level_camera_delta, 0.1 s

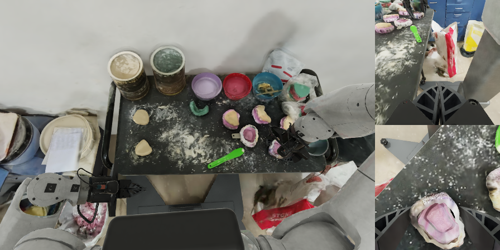R 336 768 189, -12 99 -12, -70 0 72, 65. L -144 705 44, 82 57 5, 6 0 -100, 0. Camera 784, 0 94 35, 100 0 0

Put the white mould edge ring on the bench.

R500485499499500500459 L500500500
